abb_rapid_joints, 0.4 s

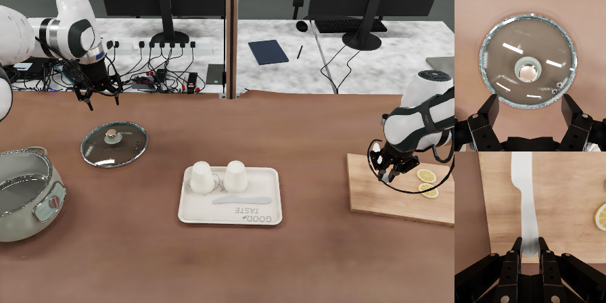R joints -5 7 13 -139 -3 147 19, 484 -455 87, 0 0 -100, -16 -99 0, 25. L joints -19 34 12 -85 -8 118 -27, 699 422 174, 0 -1 -100, 37 -93 0, 78. Camera -208 6 874, 71 1 -71, 2 -100 0
T_ROB_R: MoveAbsJ [-5.0,7.4,12.6,-139.4,-2.5,146.7,19.4], vmax, fine, tool0;
T_ROB_R: g_MoveTo 24.9;
T_ROB_L: MoveAbsJ [-19.0,34.3,12.2,-85.3,-7.8,118.5,-26.9], vmax, fine, tool0;
T_ROB_L: g_MoveTo 77.5;

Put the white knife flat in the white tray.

T_ROB_R: MoveAbsJ [-2.5,3.5,17.8,-138.5,-1.5,142.0,5.4], vmax, fine, tool0;
T_ROB_R: g_MoveTo 0.0;
T_ROB_L: g_MoveTo 78.0;
